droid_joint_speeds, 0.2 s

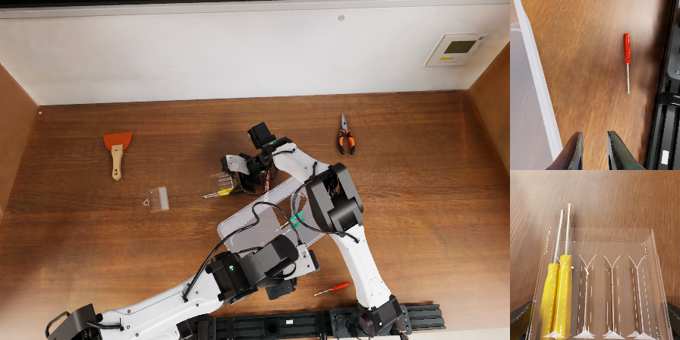R joints 28 146 112 -37 -47 -66, 420 103 15, -15 75 -65, 98 19 -1, 75. L joints -65 69 46 -30 8 8, 116 -49 148, 11 -59 -80, -97 -25 5, 17. Camera -1 55 940, 45 -3 -89, -5 -100 1

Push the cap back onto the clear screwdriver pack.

[0.00, 0.00, 0.00, 0.00, 0.00, 0.00, 0.36, 0.29, -0.31, -0.14, -0.22, -0.02, 0.15, 0.81]
